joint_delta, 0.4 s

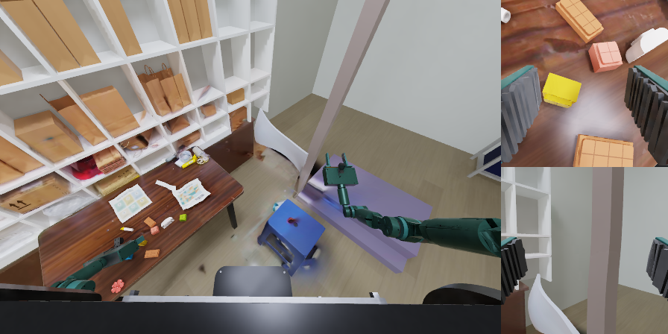R joints -71 75 113 -12 -9 -76 12, 677 -452 244, 94 0 33, 0 -100 1, 80. L joints 120 91 -102 -97 -10 26 -20, 277 551 83, 66 -4 -75, 25 -93 27, 53. Torso joints 11. Base. Camera 61 1 891, 64 1 -77, 1 -100 -1

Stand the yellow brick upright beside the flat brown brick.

L502490508522503483644498 B500500500
